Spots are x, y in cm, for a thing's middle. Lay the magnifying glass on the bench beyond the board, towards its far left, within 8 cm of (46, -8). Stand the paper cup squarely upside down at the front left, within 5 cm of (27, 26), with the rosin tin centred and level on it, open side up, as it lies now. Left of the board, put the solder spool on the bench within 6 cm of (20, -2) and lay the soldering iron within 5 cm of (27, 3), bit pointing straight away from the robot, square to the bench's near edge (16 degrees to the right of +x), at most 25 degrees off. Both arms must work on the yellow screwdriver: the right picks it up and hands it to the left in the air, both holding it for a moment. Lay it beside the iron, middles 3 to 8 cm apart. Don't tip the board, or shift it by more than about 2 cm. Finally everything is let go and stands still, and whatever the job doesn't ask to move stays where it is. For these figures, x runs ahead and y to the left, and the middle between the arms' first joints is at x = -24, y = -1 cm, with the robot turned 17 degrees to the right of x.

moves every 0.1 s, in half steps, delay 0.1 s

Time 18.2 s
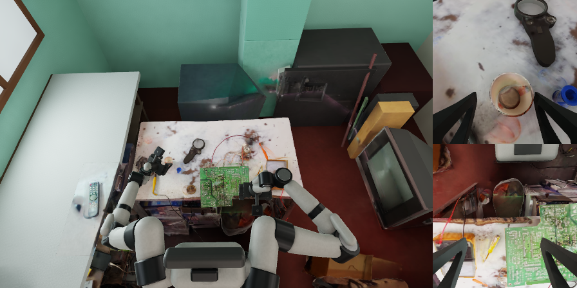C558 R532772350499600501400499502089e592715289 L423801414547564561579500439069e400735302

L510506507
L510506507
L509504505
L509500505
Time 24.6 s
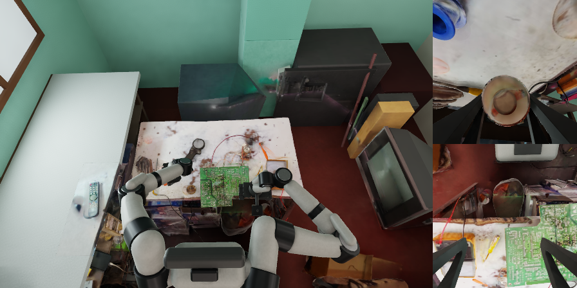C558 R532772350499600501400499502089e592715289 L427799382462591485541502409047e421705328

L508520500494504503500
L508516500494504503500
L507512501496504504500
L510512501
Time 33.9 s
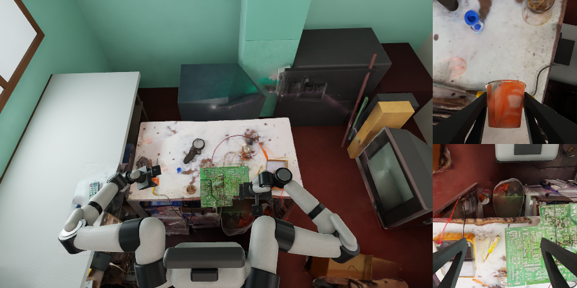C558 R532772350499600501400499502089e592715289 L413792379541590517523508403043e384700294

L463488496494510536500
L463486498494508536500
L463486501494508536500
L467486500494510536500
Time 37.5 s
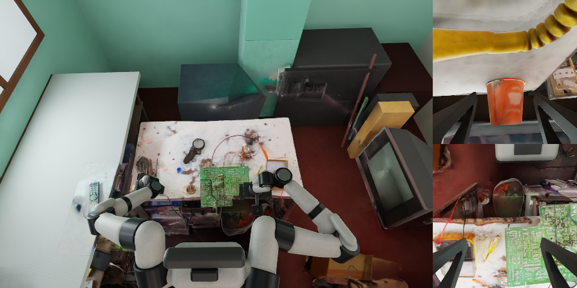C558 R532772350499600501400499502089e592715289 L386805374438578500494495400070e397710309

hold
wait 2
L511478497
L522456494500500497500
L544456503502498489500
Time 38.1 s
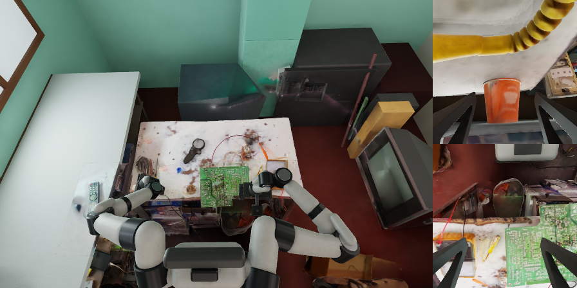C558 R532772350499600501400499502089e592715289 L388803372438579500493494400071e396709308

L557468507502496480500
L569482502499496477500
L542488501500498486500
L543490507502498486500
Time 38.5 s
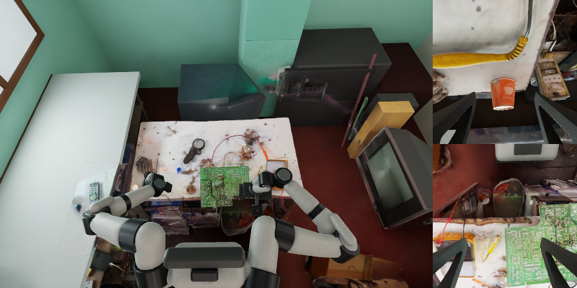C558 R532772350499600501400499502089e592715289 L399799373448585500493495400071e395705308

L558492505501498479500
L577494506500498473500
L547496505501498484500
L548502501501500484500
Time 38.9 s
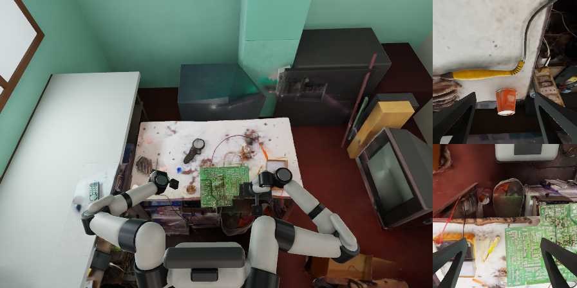C558 R532772350499600501400499502089e592715289 L409797374459591499494496400071e395705308

L565504501499500477500
L581500504500500473500
L553498505501500484500
L554502501499500483500
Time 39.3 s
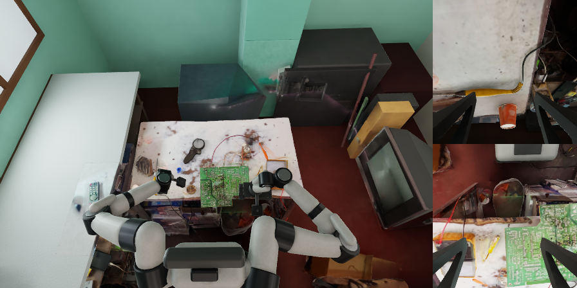C558 R532772350499600501400499502089e592715289 L421797374471596499494497400071e395707309

L567502502499498477500
L582498506500500473500
L557500504501500482500
L552502502499500483500
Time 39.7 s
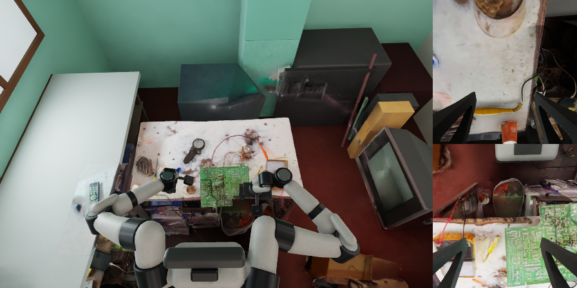C558 R532772350499600501400499502089e592715289 L433797375484599498494497400071e396709309

L562502501501500479500
L572498505501502476500
L558500502499502480500
L544506503501500484500
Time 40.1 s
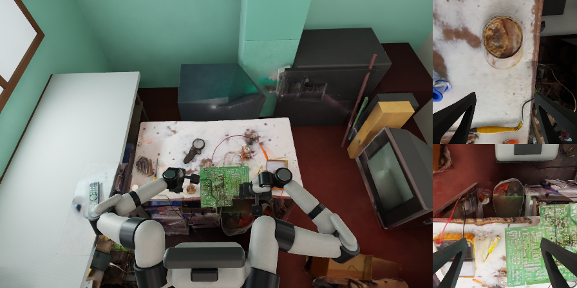C558 R532772350499600501400499502089e592715289 L443797375497600498494498400071e397713310

L537510502501500484500
L535510500500500486500
L527508500500500489500
L523506502501500490500
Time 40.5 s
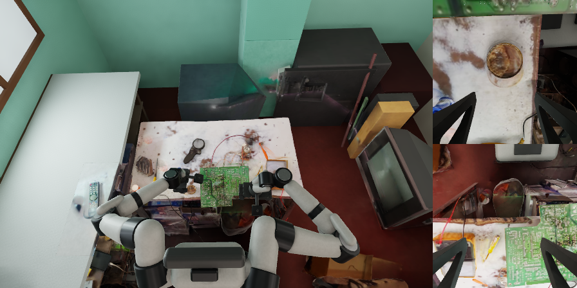C558 R532772350499600501400499502089e592715289 L450799375505600498494498400071e398716310

L519504504500500492500
L517504502500500492500
L517502502501500493500
L513504501501498493500
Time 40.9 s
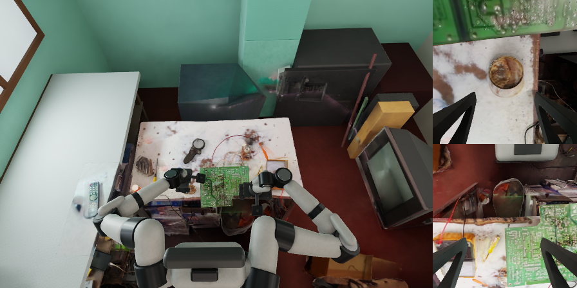C558 R532772350499600501400499502089e592715289 L453799375510599498493499400071e399718310

L513504501501498493500
L511504502
L510502501
L509498503
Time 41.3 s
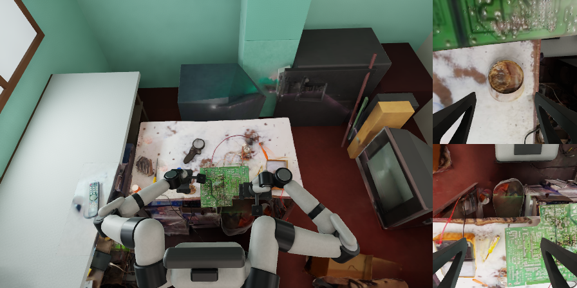C558 R532772350499600501400499502089e592715289 L454800375512599498494499400071e399719309

L506498503
L503500503
L503498503
L504498501
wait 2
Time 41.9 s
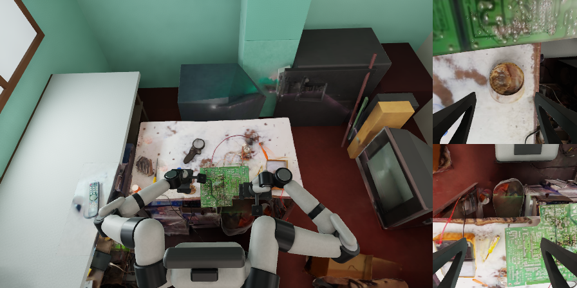C558 R532772350499600501400499502089e592715289 L455800375513599499494499400071e399719310

L508512500
L513520498499500499500
L515524495
L507522496
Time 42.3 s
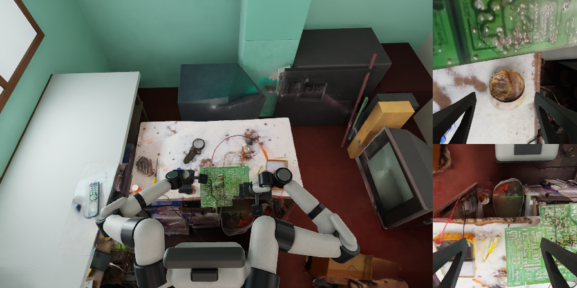C558 R532772350499600501400499502089e592715289 L457802375514599498494499400071e400721310

L503518500
L500516500
L499514499
L500512500
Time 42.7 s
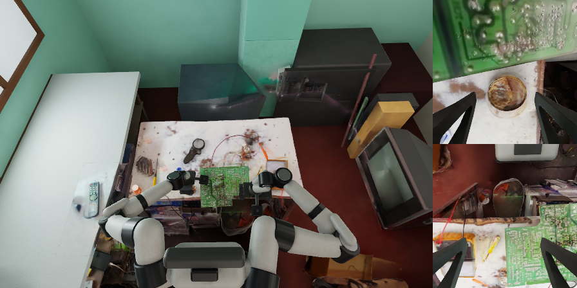C558 R532772350499600501400499502089e592715289 L458805375515599498495499400071e401723310

L499512499
L500512500
L499510499
L499506499
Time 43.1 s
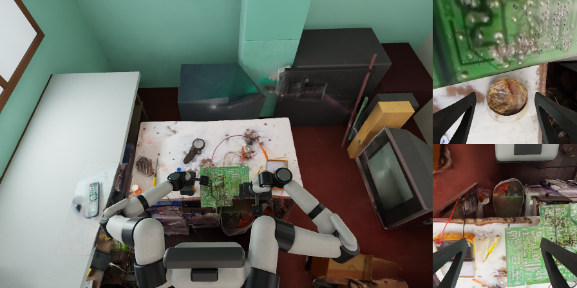C558 R532772350499600501400499502089e592715289 L458807375515599498495499400071e402724310

hold
hold
hold
hold
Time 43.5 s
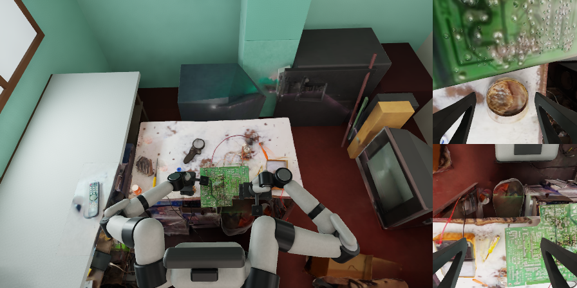C558 R532772350499600501400499502089e592715289 L458807375514599498495499400071e402724310

hold
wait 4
L500502500500500500460
L500500500500500500460
L500500500500500500460
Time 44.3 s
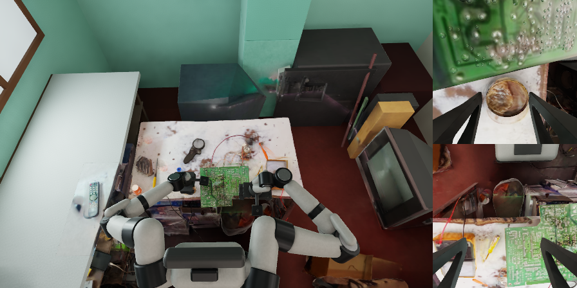C558 R532772350499600501400499502089e592715289 L458808375514599498494499400052e402724310

L500500500500500500460
L500500500500500500460
L500500500500500500460
hold
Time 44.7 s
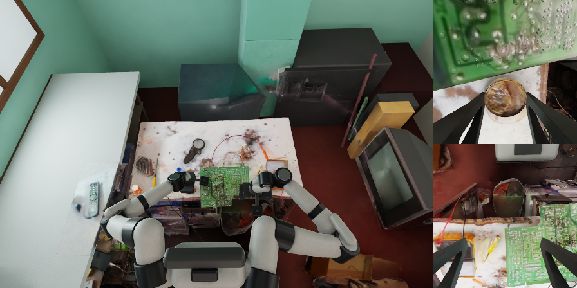C558 R532772350499600501400499502089e592715289 L458808375514599498494499400049e401723310

hold
L497490500
L493478499
L487462496
L483450498
L485466502
L489486503
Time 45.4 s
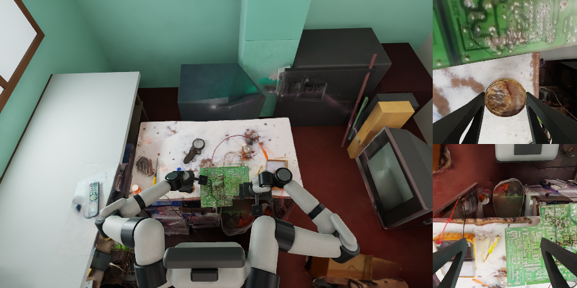C558 R532772350499600501400499502089e592715289 L456802375514599499493500400049e399720309

L496494499
L497496497
L496496499
L499496501
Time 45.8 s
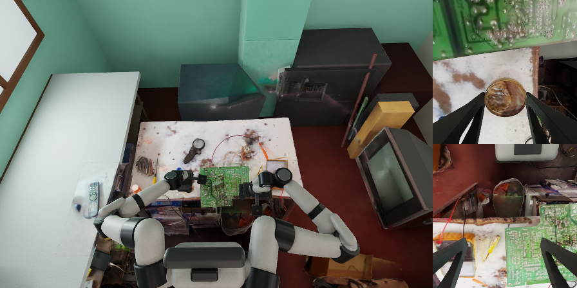C558 R532772350499600501400499502089e592715289 L456801374514599499494500400049e399719309

hold
L499496501
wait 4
L477494501
L453488500
L431484504500506500490
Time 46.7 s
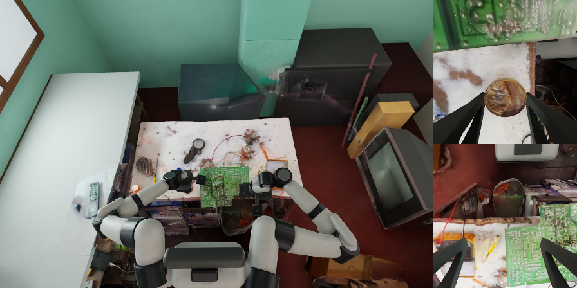C558 R532772350499600501400499502089e592715289 L453800374514599498494499400049e397718308

L425482504501512501490
L427484503501512501490
L425484501500514500490
L425484501500516500490
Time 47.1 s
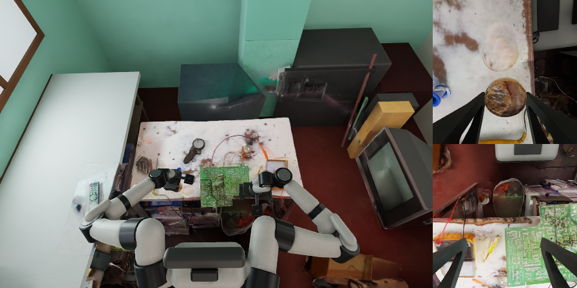C558 R532772350499600501400499502089e592715289 L440797374515599497486499401049e391711304

L421486503501516501490
L422486501501516501490
L424484500500518500490
L425484501500518500490
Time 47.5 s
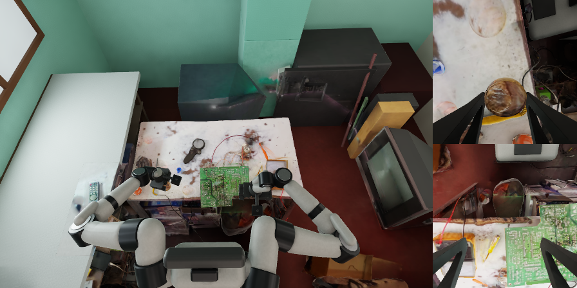C558 R532772350499600501400499502089e592715289 L425794374514599496474500404049e388705300

L424484503501516501490
L425484501500518500490
L425486501499518501490
L425486501500516503490
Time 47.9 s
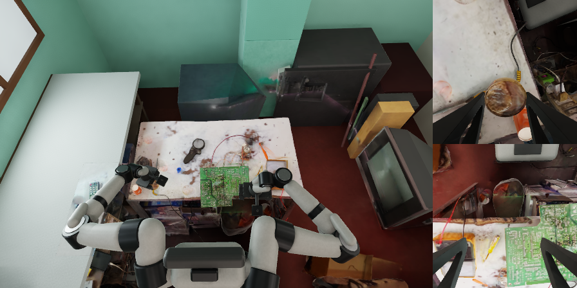C558 R532772350499600501400499502089e592715289 L411790374514599494461500408049e386701298

L429488500501518501490
L432488500501518501490
L453496497499510501490
L466504496499508501490
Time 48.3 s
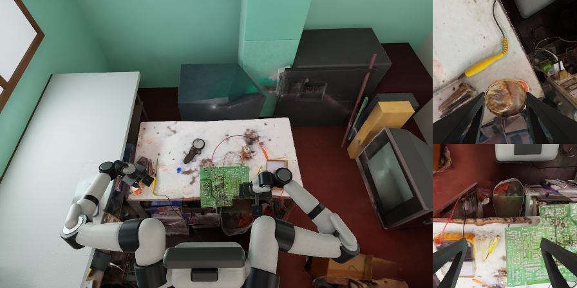C558 R532772350499600501400499502089e592715289 L396787375512599493451500413049e385700298

L470508497500508500490
L467508497500506500490
L474510495
L481512496499504499490
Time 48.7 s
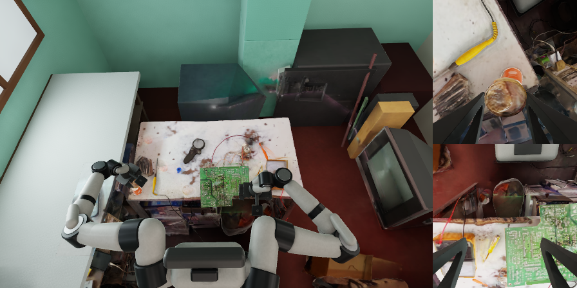C558 R532772350499600501400499502089e592715289 L390786375512599493448500415049e386701298

L487510496499506499490
L488510495
L490510496
L488508495
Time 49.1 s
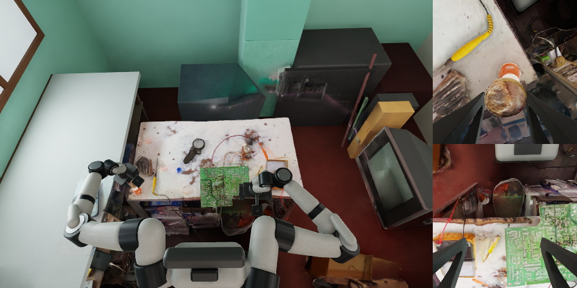C558 R532772350499600501400499502089e592715289 L388787375512599493446501416049e386702299

L488508495499504501490
L488508495
L494508495
L497508494
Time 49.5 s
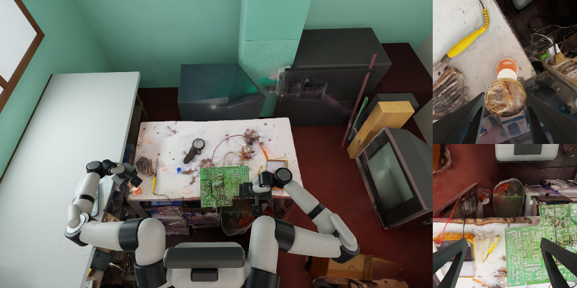C558 R532772350499600501400499502089e592715289 L386787375512599493445500416049e386703300

L498508496
L498508496
L500508494
L500508494
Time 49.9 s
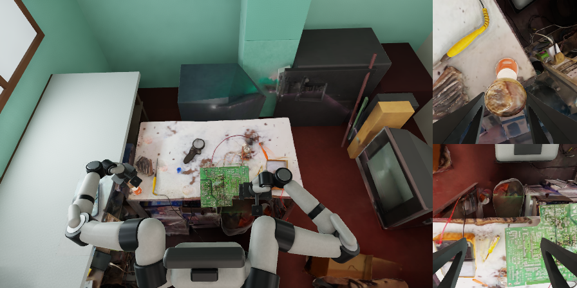C558 R532772350499600501400499502089e592715289 L385787375512599493445500416049e386703300

L500506497
L500504497
hold
hold
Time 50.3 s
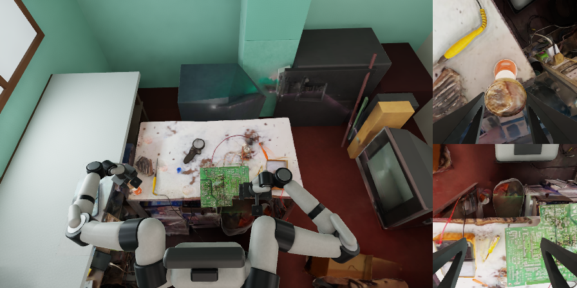C558 R532772350499600501400499502089e592715289 L385788375512599492445500417049e387704300

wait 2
L501512501
L503524500
L504522498
L506520500
L502516504
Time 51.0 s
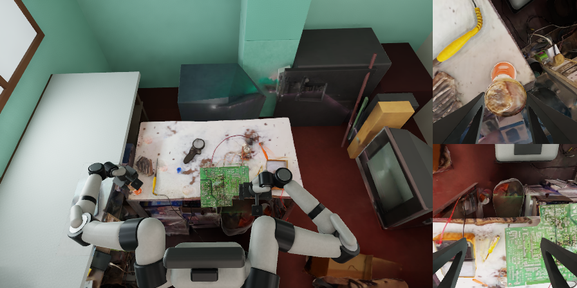C558 R532772350499600501400499502089e592715289 L385792374511599491445499417049e387706300

L503516503
L504516501
L501512501
L502510504
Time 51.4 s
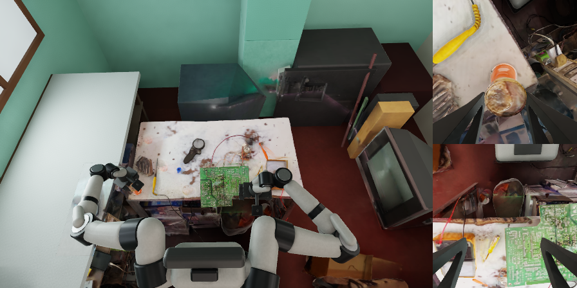C558 R532772350499600501400499502089e592715289 L385795374511599491445499417049e388707301

L503510503
L503512503
L501510501
L503504503
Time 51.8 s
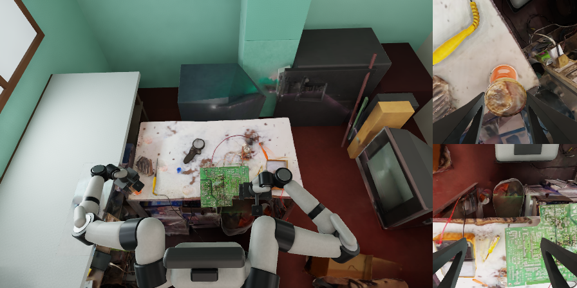C558 R532772350499600501400499502089e592715289 L385797374511599491445499417049e388709302

L503502503
hold
hold
L501502501501500499516
L503502500501500499516
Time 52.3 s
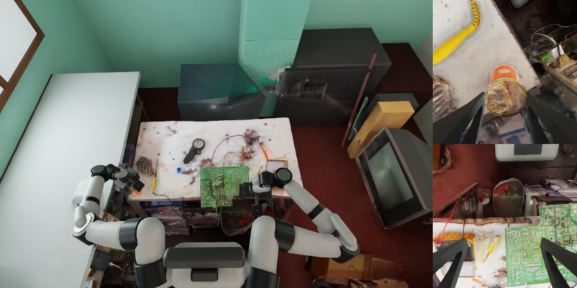C558 R532772350499600501400499502089e592715289 L385797374511599492445499417049e388709302

L501502499500500500515
hold
hold
hold
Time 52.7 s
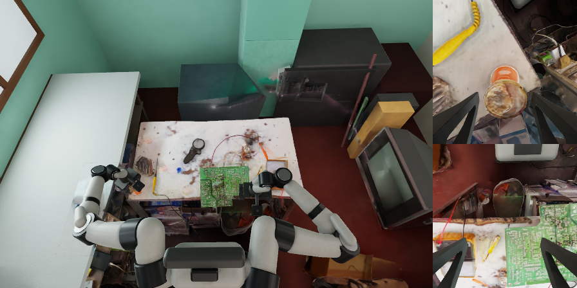C558 R532772350499600501400499502089e592715289 L386797374512599492445500417063e388709301

hold
L511476500
L523454499501504501500
L542458517507510504500
L549474532510514510500
L562492533510518510500
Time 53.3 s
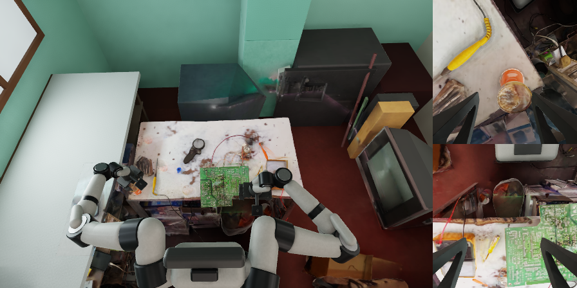C558 R532772350499600501400499502089e592715289 L391791376509599494441501419063e387705300

L550498522506512505500
L549498527509512505500
L552498535510516510500
L569502540512518508500
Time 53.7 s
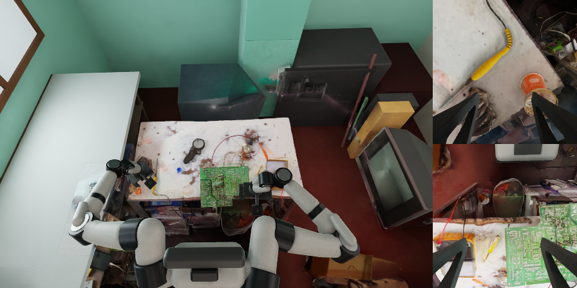C558 R532772350499600501400499502089e592715289 L401792381502600499433501426063e388706301

L556502528507512504500
L549500527509512505500
L551500534510516510500
L571500539512520508500
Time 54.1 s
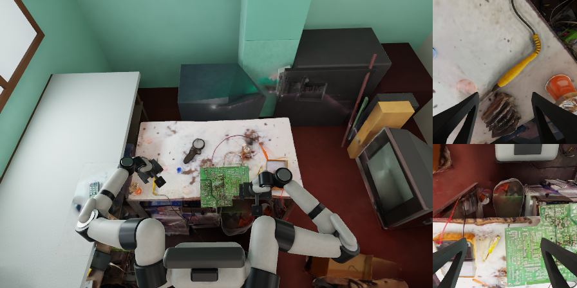C558 R532772350499600501400499502089e592715289 L411793386497600505426501433063e391709305

L559500528507514504500
L551500528509512505500
L552500535510514510500
L563502535512516508500
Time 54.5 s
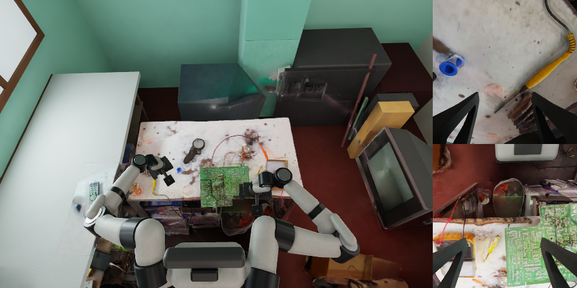C558 R532772350499600501400499502089e592715289 L422793393494599512419502442063e395713309

L555500526507514504500
L535506521506510505500
L526508522506508505500
L529512516504508504500
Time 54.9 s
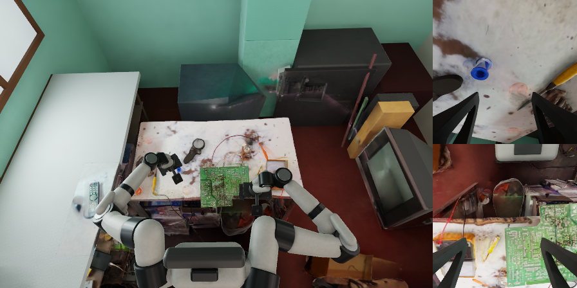C558 R532772350499600501400499502089e592715289 L431794398490598518414501449063e400716313

L527510512504508501500
L522508509501506501500
L516508507501504501500
L514504505
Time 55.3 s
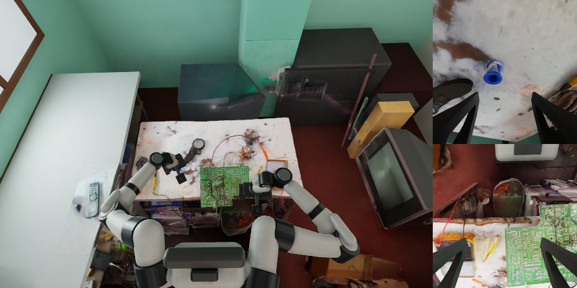C558 R532772350499600501400499502089e592715289 L435796401490597521412501452063e403718315

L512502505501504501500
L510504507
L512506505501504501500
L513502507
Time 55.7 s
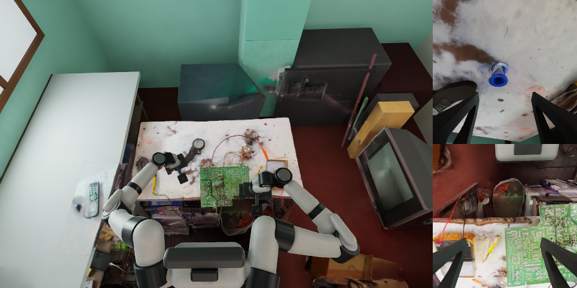C558 R532772350499600501400499502089e592715289 L437797402489597522412500453063e404719316

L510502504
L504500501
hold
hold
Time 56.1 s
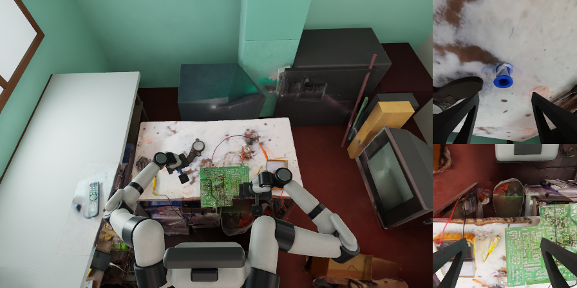C558 R532772350499600501400499502089e592715289 L438798402489597522411501454063e405719317

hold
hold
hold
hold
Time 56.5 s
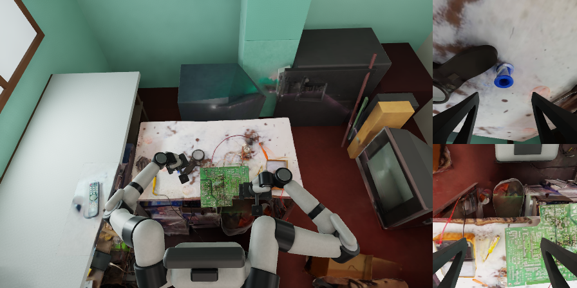C558 R532772350499600501400499502089e592715289 L439798402489597523411501454063e405719317

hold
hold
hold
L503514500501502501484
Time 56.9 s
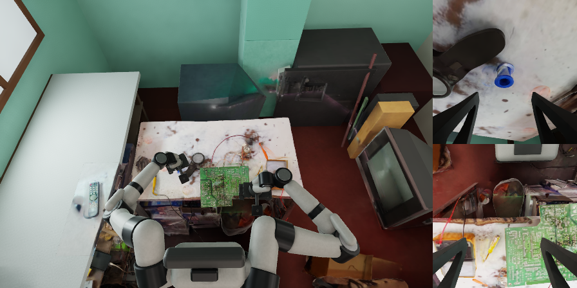C558 R532772350499600501400499502089e592715289 L439798402489597523411501455063e405719317

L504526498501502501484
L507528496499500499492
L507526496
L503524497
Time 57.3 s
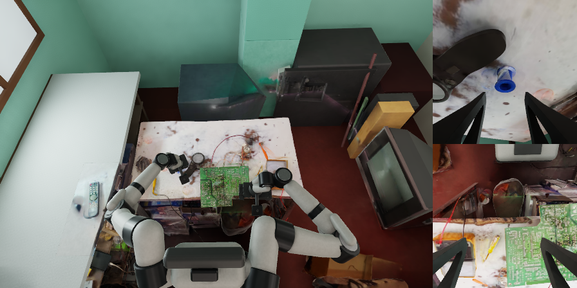C558 R532772350499600501400499502089e592715289 L439801403489596524410500455047e406720317

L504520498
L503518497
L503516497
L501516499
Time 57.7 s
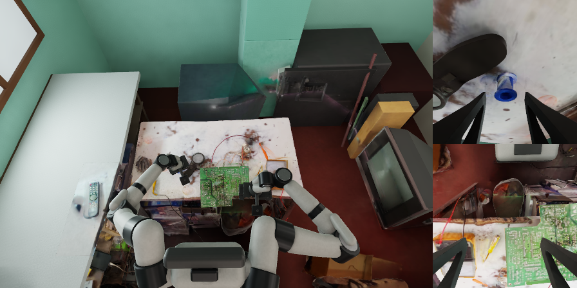C558 R532772350499600501400499502089e592715289 L439804403489597524410500455047e408722318

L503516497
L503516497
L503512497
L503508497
